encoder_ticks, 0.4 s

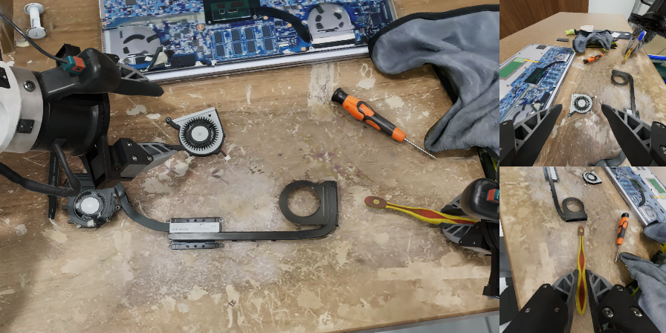R joints -110 -25 85 -121 10 34 38, 337 -232 23, 37 37 -85, 89 -42 20, 12. L joints 53 -56 -51 -80 -9 24 -64, 480 49 65, 13 -74 -66, -99 -17 0, 66. Camera 106 19 790, 39 -7 -92, -17 -99 0
801,1763,3018,676,2165,2433,2485,12,2648,1411,1471,1143,1943,2323,1319,66

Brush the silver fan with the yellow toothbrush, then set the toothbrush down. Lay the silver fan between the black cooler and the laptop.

798,1753,3006,691,2156,2416,2477,0,2647,1412,1468,1143,1942,2321,1319,66
